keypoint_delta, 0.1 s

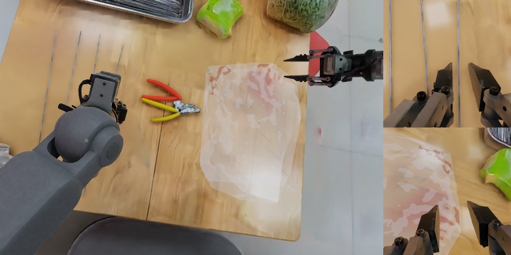R 433 745 370, -64 74 21, -16 -40 90, 36. L 11 818 281, 10 84 53, 98 0 -18, 19. Camera 848, 24 94 26, 97 -25 0

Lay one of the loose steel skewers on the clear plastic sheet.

R499499501499497504501500496 L499509500496500501505500499
